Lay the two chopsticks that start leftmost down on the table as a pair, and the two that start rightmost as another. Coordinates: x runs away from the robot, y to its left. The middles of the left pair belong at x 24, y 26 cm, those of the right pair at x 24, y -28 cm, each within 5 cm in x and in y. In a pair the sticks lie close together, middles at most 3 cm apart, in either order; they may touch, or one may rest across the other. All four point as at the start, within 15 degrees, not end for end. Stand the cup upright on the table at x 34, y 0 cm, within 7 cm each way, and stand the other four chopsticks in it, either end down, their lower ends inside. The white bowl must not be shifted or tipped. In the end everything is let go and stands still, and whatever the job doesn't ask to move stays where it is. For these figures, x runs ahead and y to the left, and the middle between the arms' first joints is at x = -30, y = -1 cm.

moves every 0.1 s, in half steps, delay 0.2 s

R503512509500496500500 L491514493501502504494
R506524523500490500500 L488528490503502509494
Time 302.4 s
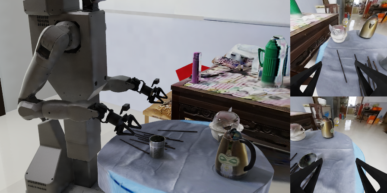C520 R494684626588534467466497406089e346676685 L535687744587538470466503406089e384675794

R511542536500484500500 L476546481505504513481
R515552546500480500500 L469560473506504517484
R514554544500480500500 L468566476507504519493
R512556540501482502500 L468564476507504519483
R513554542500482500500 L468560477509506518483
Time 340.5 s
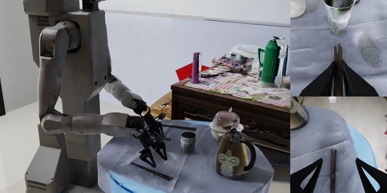C520 R521715602555571456438499422089e387683651 L529726692560572464449499414022e438681804

L504496505
L504498505
L503498503
hold
hold
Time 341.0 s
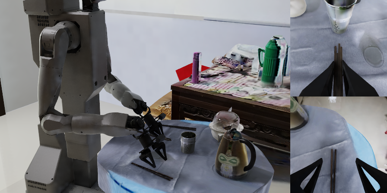C520 R521715602555571456438500422089e387683651 L529726693560572465450500413022e438681804

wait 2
L512480491495498493490
L524460485493498486490
L545428471486498473490
L557406462481500466490
L568392458477500461490
L565392457477500461490e528502477
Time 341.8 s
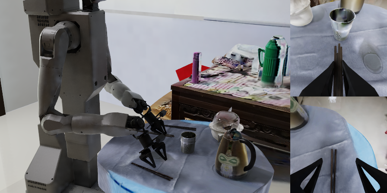C520 R521715602555571456438500422089e387683651 L536716690571560462452501412021e440681803

L562398458481498464490e525504470
L556400456479498465490
L562396454478500463490
L563394456480500463490
L563396456481498464490
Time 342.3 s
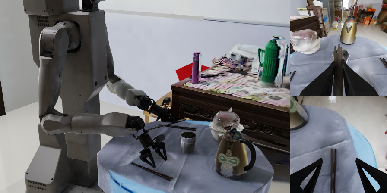C520 R521715602555571456438500422089e387683651 L551691681586526455454501411022e447681797

L559394453478500463490e537500444
L557394452478500463490e538498440
L556396454479500465490
L566404455481500464490
L577412453481500464490
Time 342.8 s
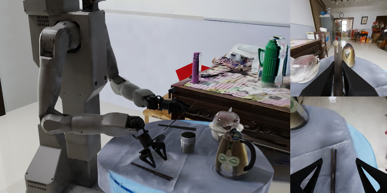C520 R521715602555571456438500422089e387683651 L565667671589490455455500411021e457680786

L558444460487500477490
L532470471493500488490
L515482482495500493490
L510494488498502494490
L511494490
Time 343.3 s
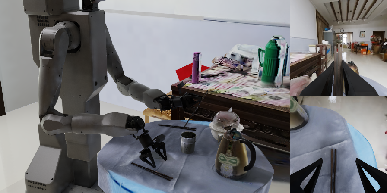C520 R521715602555571456438500422089e387683651 L579654665586470458456500410021e467677776

L511492490498502494490e501498480
L512486487496500495490e504498475
L505486485
L503488490
L501490496
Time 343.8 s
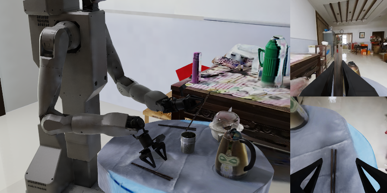C520 R521715602555571456438500422089e387683651 L581656663585469458456500410021e468677773

L499492496
L499492496
L501494496
L501494496
L499494496
L499496498
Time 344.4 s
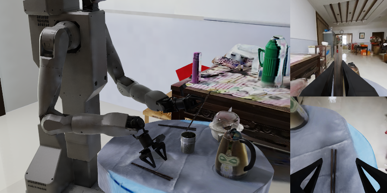C520 R521715602555571456438500422089e387683651 L581655663585468458455500410022e468677772

hold
hold
L498514501499500498490
L496528501
L493554505
L489572504499500498490
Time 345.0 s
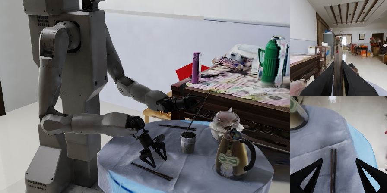C520 R521715602555571456438500422089e387683651 L581656663584466458455500411022e468677771

L489566504
L486574503
L487574505500500500490
L491558503
L492552503
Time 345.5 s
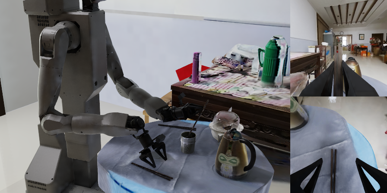C520 R521715602555571456438500422089e387683651 L579670664583463458455499411022e466678770

L495552504
L496538499e486504486
L495526498e488504485
L493516498500500500522
L496506499499500498522
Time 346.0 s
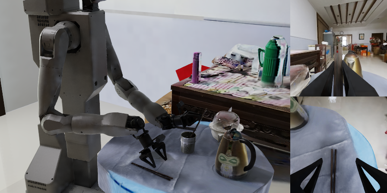C520 R521715602555571456438500422089e387683651 L578681664584464459455500410022e464678768

L501504502500500500518
hold
L501504502
L499504503
hold
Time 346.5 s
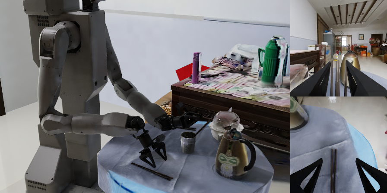C520 R521715602555571456438500422089e387683651 L578680664583463458455499411041e463679768

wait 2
L488496507
L476492511
L457482522500500500508
L445474531502500499508
L451480529
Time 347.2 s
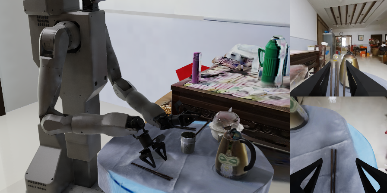C520 R521715602555571456438500422089e387683651 L574678665583463458455499411044e460680771

L452466526501500502527
L448442525501500502527
L452436520499500498529
L468456516500500500517e474506522
L486486509503500501508e482504509
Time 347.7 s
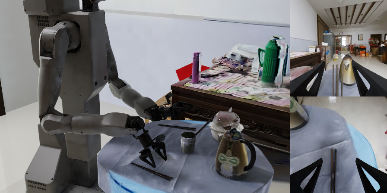C520 R521715602555571456438500422089e387683651 L561664671582462458454499411081e454682781

L494500506
L497504499
L497504499
hold
hold
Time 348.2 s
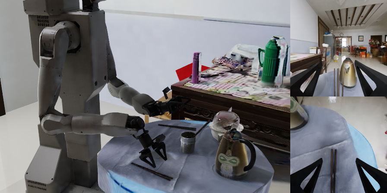C520 R521715602555571456438500422089e387683651 L560662673583462459455499411088e451682783

hold
hold
hold
hold
hold
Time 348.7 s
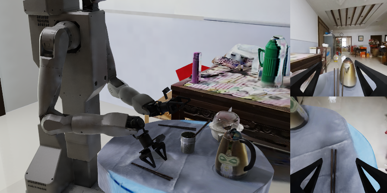C520 R521715602555571456438500422089e387683651 L560662673583462459455499411088e451682783

hold
hold
hold
hold
hold
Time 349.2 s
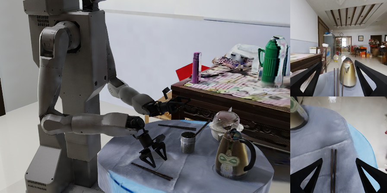C520 R521715602555571456438500422089e387683651 L560662673583462459455499411089e451682783

done
